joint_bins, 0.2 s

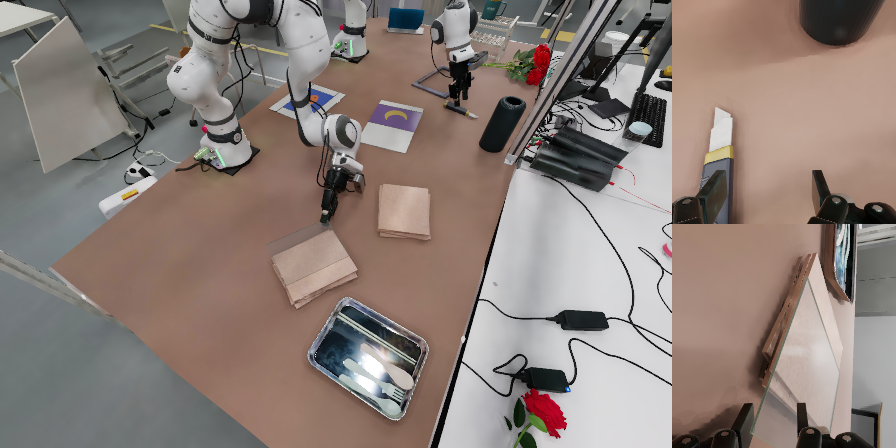R joints 16 34 -5 -129 -82 116 71, 504 -644 34, 21 -89 -41, 10 -40 91, 35. L joints -25 44 -4 -92 23 158 -32, 706 178 84, 40 -9 -91, -23 -97 0, 65. Camera 819 -1102 767, -30 51 -80, 87 50 -1

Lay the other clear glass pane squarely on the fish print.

128 127 128 127 128 129 128 93 128 128 128 128 128 128 128 189
